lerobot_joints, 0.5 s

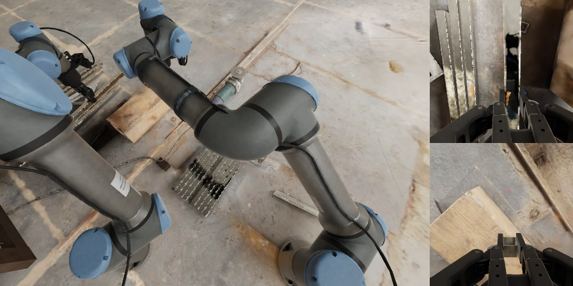R joints -42 -144 -37 -85 97 117, 646 260 151, -5 13 -99, -94 -34 0, 19. L joints -51 -114 -89 -67 90 63, 575 605 130, 0 0 -100, -41 -91 0, 20. Camera 77 -38 734, 45 8 -89, 8 -100 -5
{"right_j1.pos": -42.2, "right_j2.pos": -143.9, "right_j3.pos": -37.0, "right_j4.pos": -85.3, "right_j5.pos": 96.9, "right_j6.pos": 117.0, "right_grip.pos": 22, "left_j1.pos": -50.9, "left_j2.pos": -114.3, "left_j3.pos": -88.8, "left_j4.pos": -66.8, "left_j5.pos": 89.9, "left_j6.pos": 62.8, "left_grip.pos": 23}

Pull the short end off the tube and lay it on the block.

{"right_j1.pos": -38.6, "right_j2.pos": -146.8, "right_j3.pos": -36.6, "right_j4.pos": -80.1, "right_j5.pos": 94.8, "right_j6.pos": 141.2, "right_grip.pos": 0, "left_j1.pos": -50.6, "left_j2.pos": -122.8, "left_j3.pos": -93.7, "left_j4.pos": -53.3, "left_j5.pos": 89.9, "left_j6.pos": 58.6, "left_grip.pos": 0}
